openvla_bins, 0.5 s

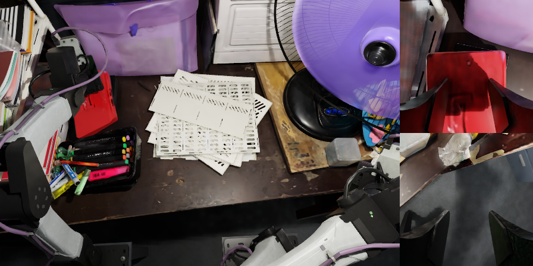R 403 150 616, 63 -10 77, 76 30 -58, 54. L -347 -160 839, -21 -47 85, 97 -23 11, 52. Camera 821, 0 -37 -93

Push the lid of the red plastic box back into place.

128 128 128 128 128 128 160 138 120 131 127 137 143 154
